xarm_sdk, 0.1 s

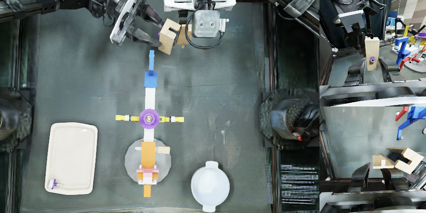R 234 -109 180, -28 -2 -96, -3 100 -1, 26. L 217 -34 174, -46 -89 -1, -89 46 0, 37. Camera -3 -2 699, 7 -5 -100, 0 -100 5
right.set_servo_cartesian([234.4, -109.4, 179.6, -179.5, -16.0, -178.6])
right.set_gripper_position(326)
left.set_servo_cartesian([217.2, -34.5, 173.9, 169.4, -89.4, -107.0])
left.set_gripper_position(462)

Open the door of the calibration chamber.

right.set_servo_cartesian([234.5, -109.2, 179.2, -179.5, -16.0, -178.6])
right.set_gripper_position(342)
left.set_servo_cartesian([217.2, -33.5, 171.7, 160.3, -88.9, -97.8])
left.set_gripper_position(0)
